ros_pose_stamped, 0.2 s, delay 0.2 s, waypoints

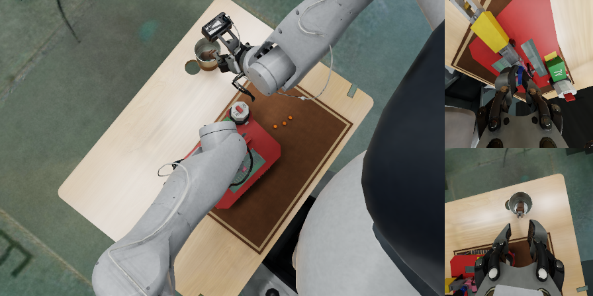R 473 -234 164, 65 -11 -76, -21 -98 -4, 35. L 303 1 122, 0 0 -100, 76 -65 0, 7. Camera 224 105 1109, 10 -14 -98, -80 -60 0
right_pose: {position: {x: 0.4727, y: -0.2337, z: 0.1645}, orientation: {x: 0.931, y: -0.103, z: 0.349, w: 0.018}}
right_gripper: {position: 0.0351}
left_pose: {position: {x: 0.3027, y: 0.0007, z: 0.1215}, orientation: {x: 0.907, y: 0.420, z: 0.000, w: 0.002}}
left_gripper: {position: 0.0070}

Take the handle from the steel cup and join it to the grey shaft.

right_pose: {position: {x: 0.4783, y: -0.2345, z: 0.1445}, orientation: {x: 0.931, y: -0.104, z: 0.349, w: 0.012}}
right_gripper: {position: 0.0362}
left_pose: {position: {x: 0.3019, y: 0.0009, z: 0.1220}, orientation: {x: 0.922, y: 0.388, z: -0.003, w: 0.000}}
left_gripper: {position: 0.0000}
